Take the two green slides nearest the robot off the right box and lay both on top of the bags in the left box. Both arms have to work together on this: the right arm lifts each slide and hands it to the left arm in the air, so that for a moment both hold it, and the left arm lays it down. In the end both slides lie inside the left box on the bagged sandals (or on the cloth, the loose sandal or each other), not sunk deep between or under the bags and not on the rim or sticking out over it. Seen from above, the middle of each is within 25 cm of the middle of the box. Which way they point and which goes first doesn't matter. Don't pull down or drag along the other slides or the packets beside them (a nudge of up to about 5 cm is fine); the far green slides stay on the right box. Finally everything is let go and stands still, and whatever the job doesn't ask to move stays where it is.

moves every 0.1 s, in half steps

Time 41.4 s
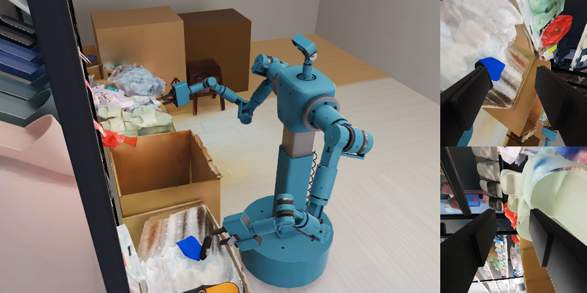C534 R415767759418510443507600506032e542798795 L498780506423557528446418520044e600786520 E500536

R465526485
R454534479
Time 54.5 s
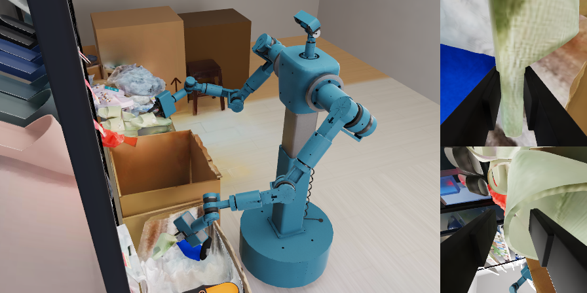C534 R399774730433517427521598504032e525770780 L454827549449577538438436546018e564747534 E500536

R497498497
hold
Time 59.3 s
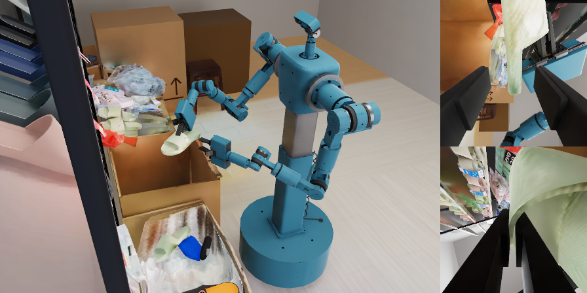C534 R451747633477540411526590534004e514762740 L477758635420500560500400500042e608782580 E500536

L482496515501502496500
L472494522502504494500e459490489
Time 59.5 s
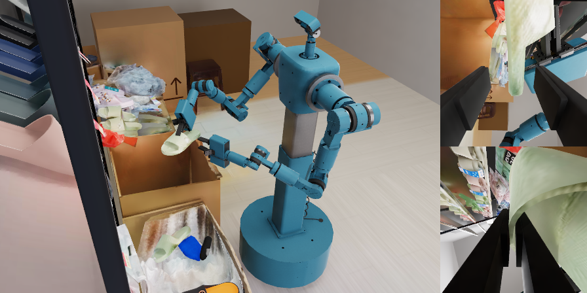C534 R451747633477540411526590534004e514762740 L475758638421501561497400499042e606781580 E500536

L462494526e452488485
L464496526
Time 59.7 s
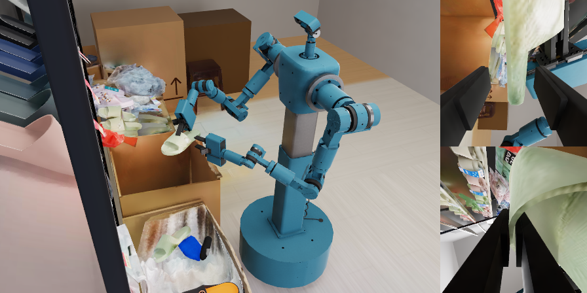C534 R451747633477540411526590534004e514762740 L472758639421502561497400499042e602780579 E500536

L469500524
L474498521
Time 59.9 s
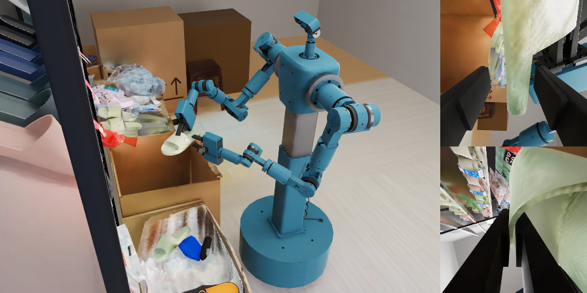C534 R451747633477540411526590534004e514762740 L468758643421502561496400499042e598779580 E500536

L477498518e470490488
L486498510501502498460e481494481
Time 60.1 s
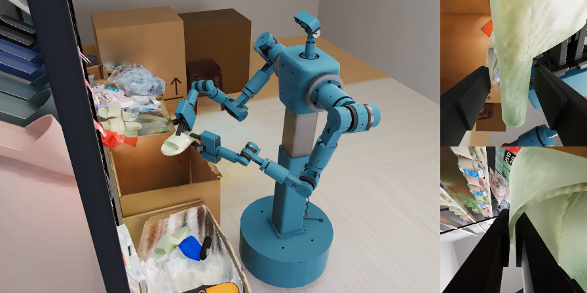C534 R451747633477540411526590534004e514762740 L465758645421502562496400498036e596778580 E500536

L497500501499502497460
L499498497500500500470
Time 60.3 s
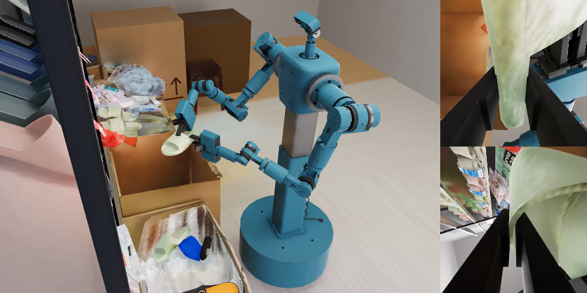C534 R451747633477540411526590534004e514762740 L465757645422502562497400500020e595778579 E500536

L500498500502500501480
L500500500500500500480
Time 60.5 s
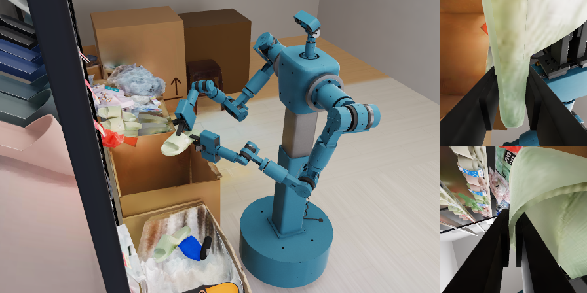C534 R451747633477540411525590534004e514762740 L465757645422502562497400499020e595778579 E500536

L500500500500500500480
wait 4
R500500500500500500520
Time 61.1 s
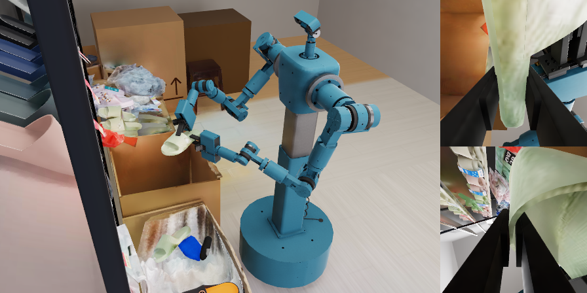C534 R451747633477540411526590534008e514762740 L465757645422502562497400499020e595778579 E500536

R499500502500500500520
R500500500499500502512
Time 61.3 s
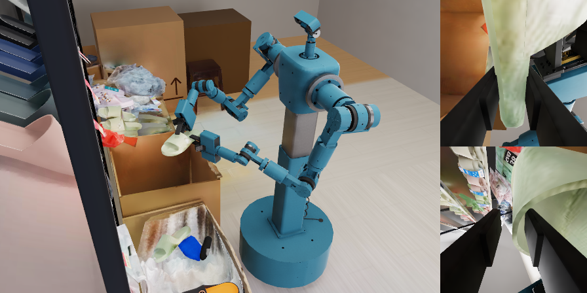C534 R451747633477540411526590534023e514762740 L465758645422502562496400499020e595778579 E500536

hold
hold
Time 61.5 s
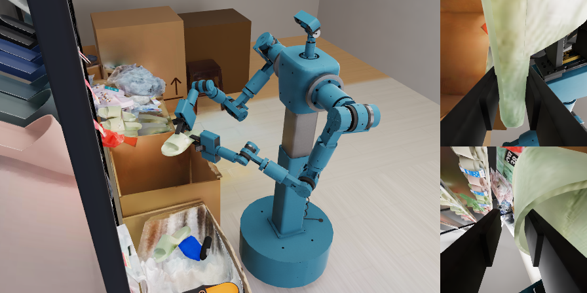C534 R451746633477539411526591533023e514762740 L465758645422502562496400499020e595778579 E500536

hold
R503494511
R507488523
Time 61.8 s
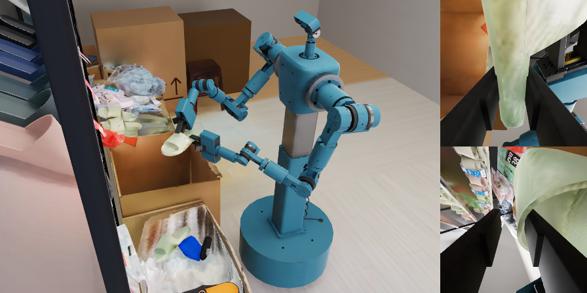C534 R451745634476539411525591533023e514762740 L465758645422502562497400499020e595778579 E500536

R511480544
R514472559
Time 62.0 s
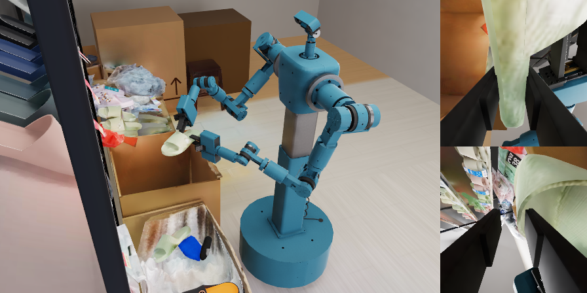C534 R453742640476539411525591533023e514763744 L465758645422502562497400499020e595778578 E500536

R515474570500500500540 L499500483499500497490e495498469
R515478576500500500540 L498502466497498495490e492498453
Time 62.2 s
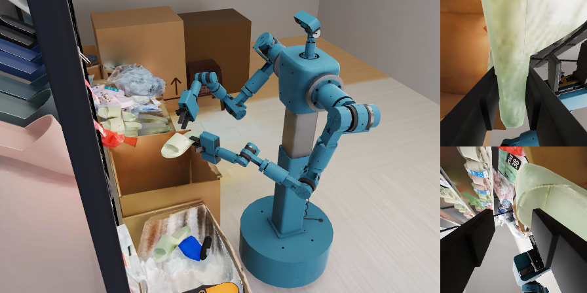C534 R455740647477539411525591533044e513763749 L465759642422504562494400499020e594778575 E500536

R512484573500502500535 L496504436494498492490
R509490570500502500519 L494506408493500489490
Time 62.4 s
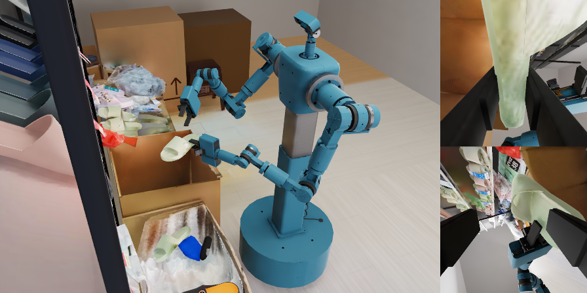C534 R457738655476539411525591533069e514764754 L465759635422508562491400502020e593777568 E500536

R507496551 L492506388492498487490
R503498535 L491508377490498486490
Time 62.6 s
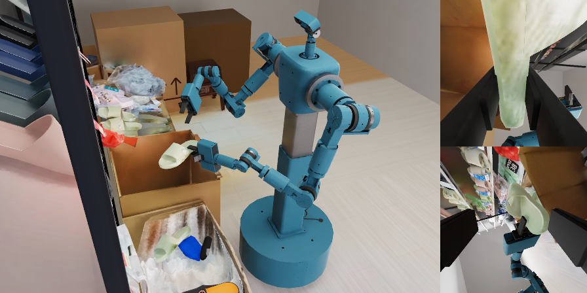C534 R457738660476539411526591533071e514765758 L464761623422515561485401505020e592775557 E500536

R501498517 L492508375490498486490
L490508373488498484490
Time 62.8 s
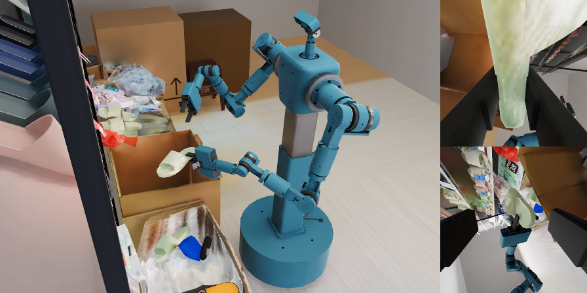C534 R457738662476539411526591533071e515765759 L463762609423522560479403508020e590771545 E500536

L491508371488498484490
L491506371490498486490
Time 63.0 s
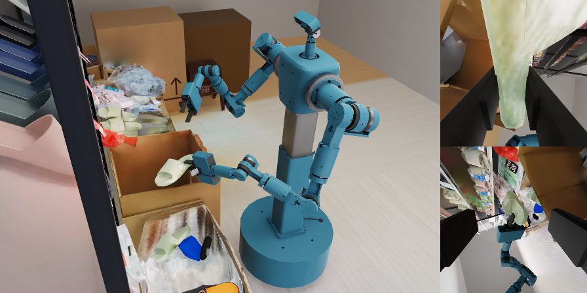C534 R457738662476539411526591533071e515765759 L462762596424528559473404511020e589765533 E500536

L491506371490498486490
L491506371490498486490e495442418
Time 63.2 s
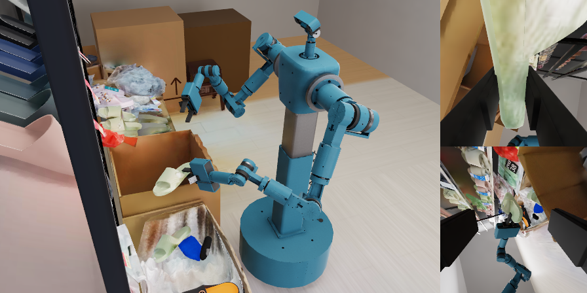C534 R457738662476539411526591533071e515765759 L462763586425533558469406514020e589760525 E500536

L491510371488496486490e495442431
L492514374490496484490
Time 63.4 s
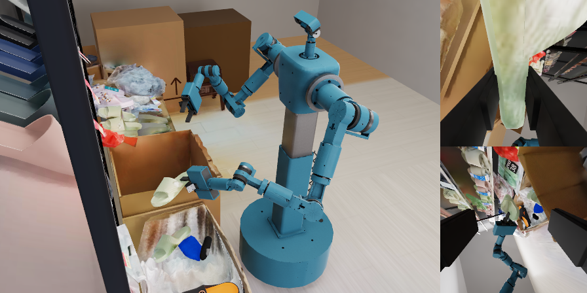C534 R457738662476539411526591533071e514765759 L461765569428541555462409518020e588753515 E500536

L495528379490498484490
L497542379488498484490
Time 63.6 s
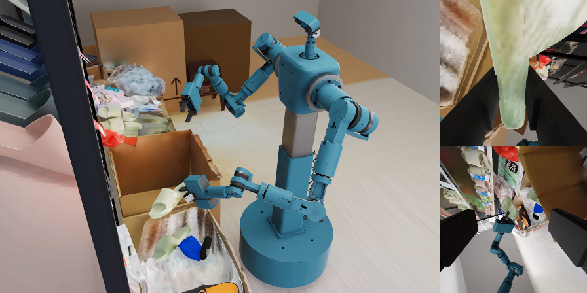C534 R457738662476539411526591533071e514765759 L461768559429546554458412520020e588748511 E500536

L500560391488498484490
L503570400492496485490
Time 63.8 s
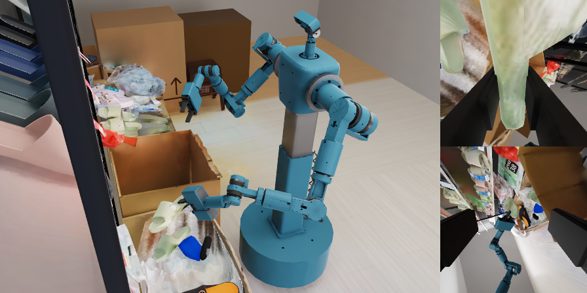C534 R457738662476539411526591533071e514765759 L461777544433554550451416525020e587743507 E500536

L507584412492496485490e489492503
L509596421490498484490
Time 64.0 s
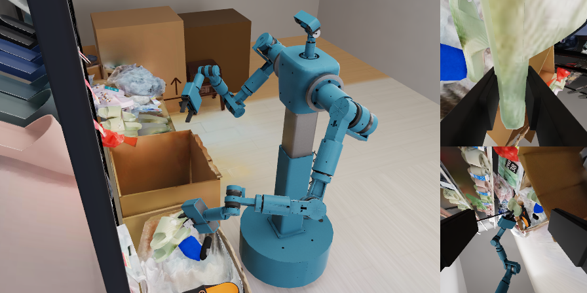C534 R457738662476539411526591533071e514765759 L462787533436560547446421527020e585742507 E500536

L508598429492498487490
L511600432494498487490
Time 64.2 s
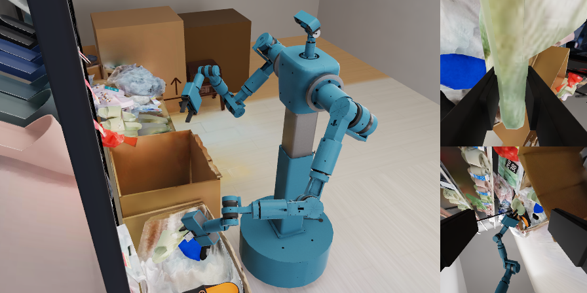C534 R457738662476539411526591533071e514765759 L463798526439565545442424530020e583741508 E500536

L513600435494498486490
L508588442494498487490
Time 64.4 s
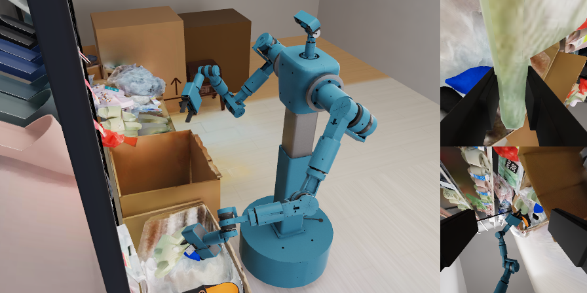C534 R457738662476539411526591533071e514765759 L465809518442569543438428531020e578740511 E500536

L505570458495498490490
L500548479497498495490
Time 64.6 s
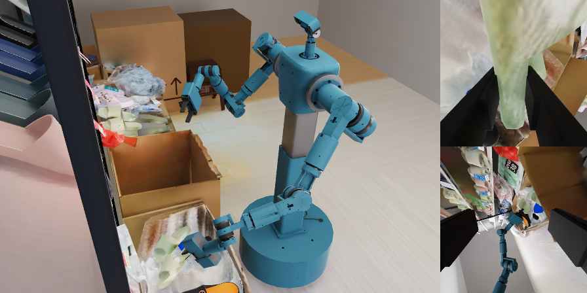C534 R457738662476539411526591533071e514765759 L466817514444572541435431532020e572737514 E500536

L499540489
L501538496
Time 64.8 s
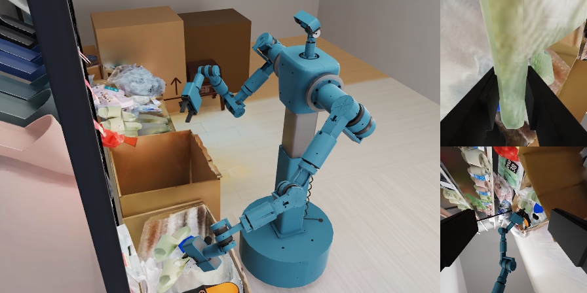C534 R457738662476539411526591533071e514765759 L466821513444572541435432533020e568735516 E500536

L500532500
L495524503
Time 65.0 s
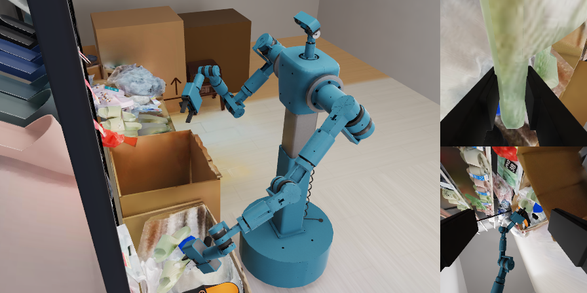C534 R457738662476539411526591533071e514766759 L466824513444572541435431533020e564733518 E500536

L498518499
L499506502
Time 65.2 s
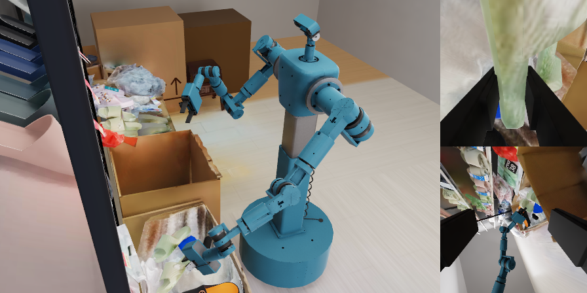C534 R457739662476539411526591533071e513767759 L465825514444572541435431532020e564735518 E500536

R502496501
R502494501 Le492494506
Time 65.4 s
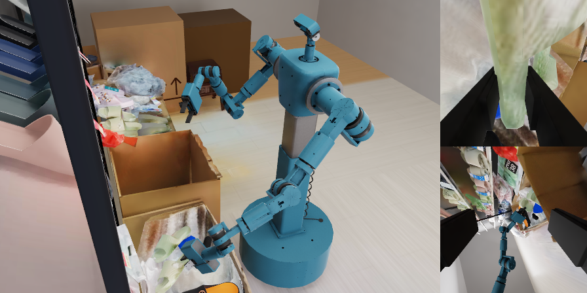C534 R457738662476539411526591533071e513767759 L465825514444572541435431532020e564736518 E500536

R500494500 Le487492506
R500494500e497500491
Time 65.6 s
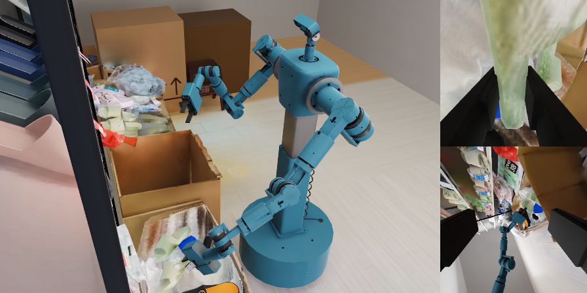C534 R457738662476539411526591533071e513767758 L465825514444572541435431532020e564735519 E500536

hold
hold
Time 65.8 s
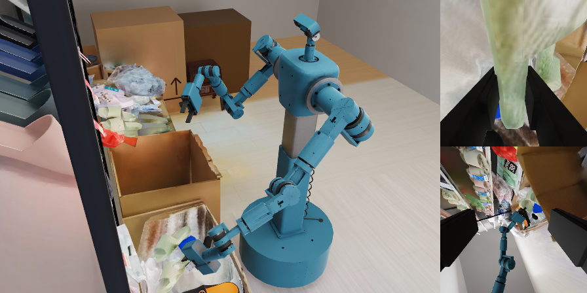C534 R457739662476540411526591533071e513767758 L465825514444572541435431532020e564735519 E500536

hold
L501500498500500500517
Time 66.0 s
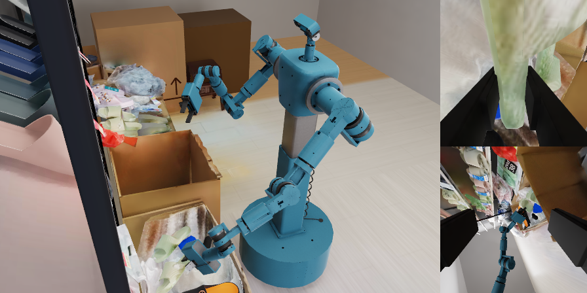C534 R457739662476540411526591533071e513767758 L465825514444572541435431532023e563735519 E500536

L500500500500500500517
L498498499500500500510
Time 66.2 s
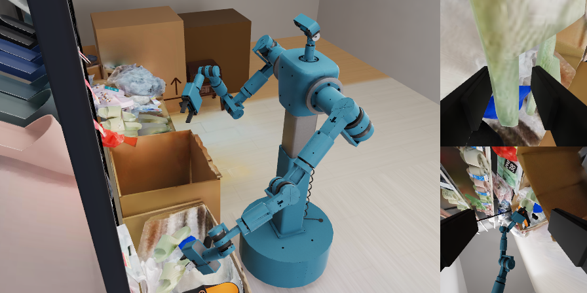C534 R458738662476539411526591533071e513767758 L465825514444572541435431532036e563735519 E500536

hold
hold
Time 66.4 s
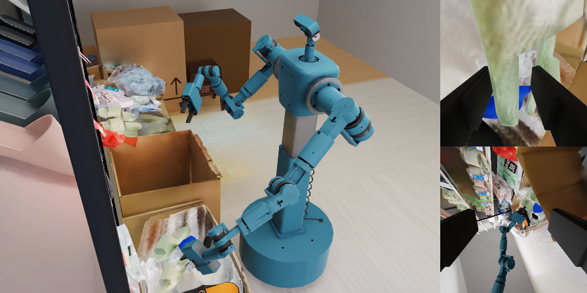C534 R458738662476540411526591533071e513767758 L465825514444572541435431532036e563734519 E500536

hold
L508490494
L516478488
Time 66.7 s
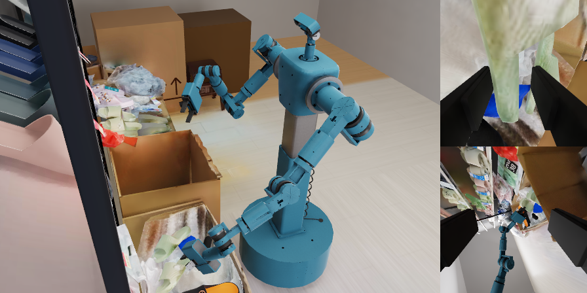C534 R458738662476539411526591533071e513766758 L465823514443571541435430532036e565735518 E500536

Re494502498 L524464483e591564452
Re492508498 L540466475e592558448
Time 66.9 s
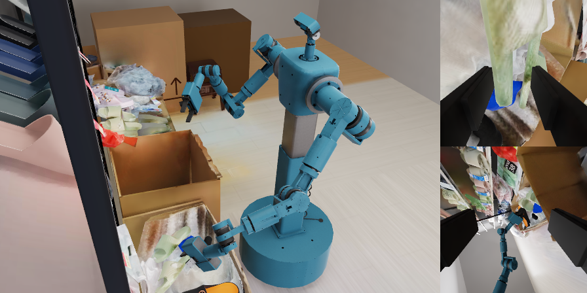C534 R458738663476540411526591533071e513766758 L467817512443571542436430531036e574740513 E500536

R498506499 L538460474
L535456477
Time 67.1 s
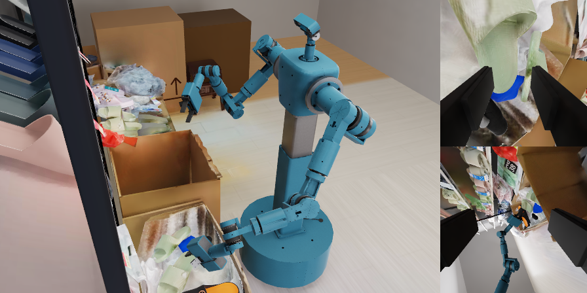C534 R457738662476540411526591533071e513767758 L472813509443571541436430531036e582743508 E500536

L535436484
L535414488
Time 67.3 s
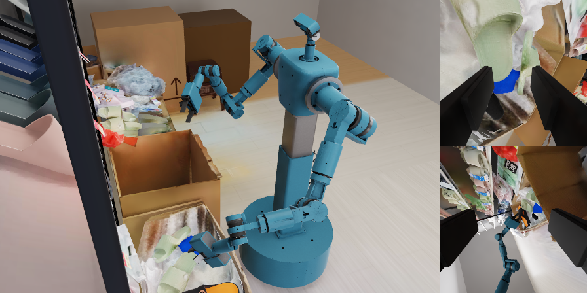C534 R457738662476540411526591533071e513767758 L475804508443571542435430531036e588742504 E500536

L533410488498500499536
L531416489498500499536
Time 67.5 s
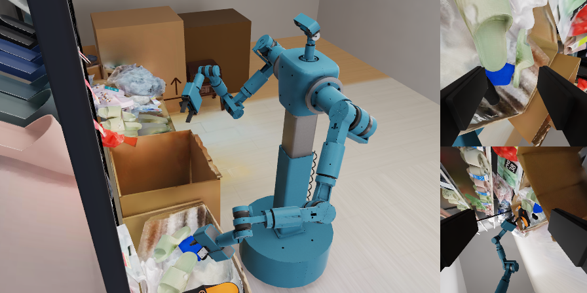C534 R457738662476540411526591533071e513767758 L479795507444572541435431531056e593740499 E500536

L521442492500500500523
L514464494500500500508e513498492
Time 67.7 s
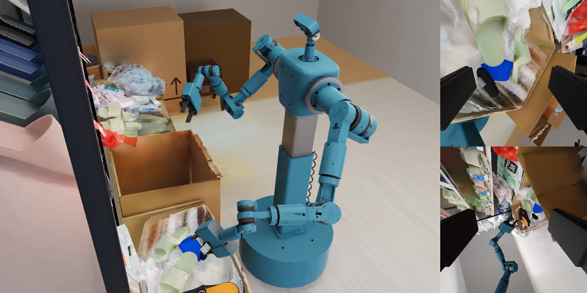C534 R457738662476540411526591533071e513767758 L481790506444572541435431532072e595739497 E500536

L505482497e506504500
L498496499
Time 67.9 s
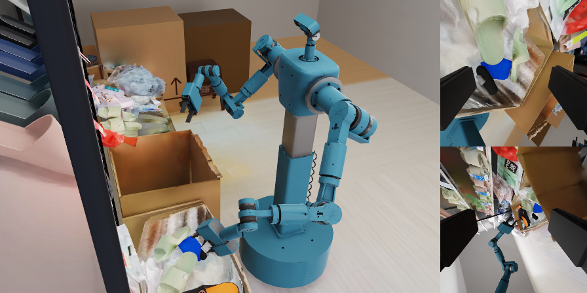C534 R457738662476540411526591533071e513767758 L482788506444572541435431532072e596739497 E500536

hold
hold
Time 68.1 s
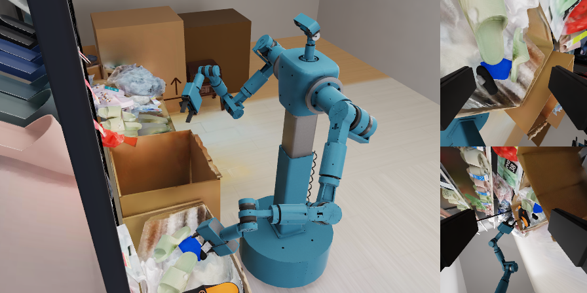C534 R457738662476540411526591533071e513767758 L482788506444572541435431532072e596739497 E500536

hold
hold
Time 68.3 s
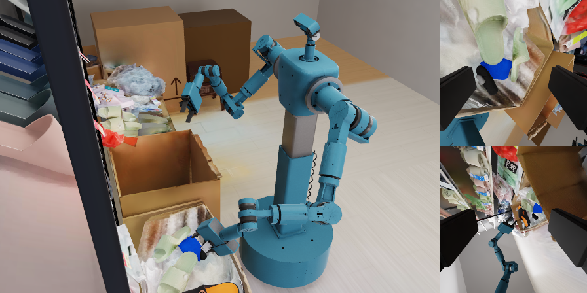C534 R457738662476540411526591533071e513767758 L482788506444572541435431532072e596739497 E500536

hold
hold
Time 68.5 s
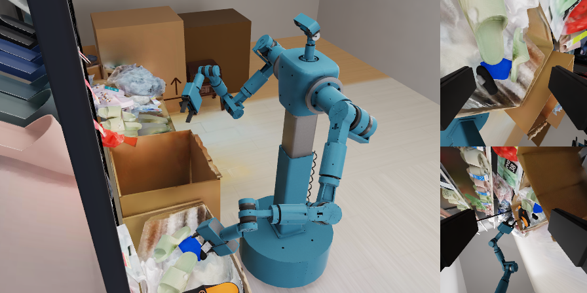C534 R457738662476540411526591533071e513767758 L482788506444572541435431532072e596739497 E500536

hold
hold
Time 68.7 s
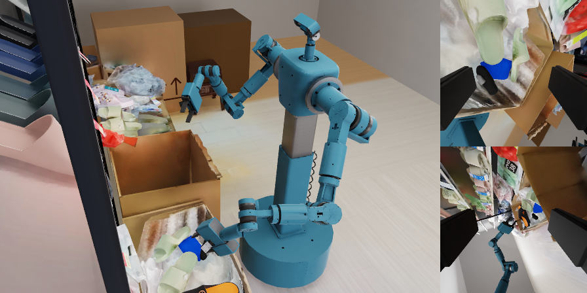C534 R457738662476540411526591533071e513767758 L482788506444572541435431532072e596739497 E500536

hold
hold
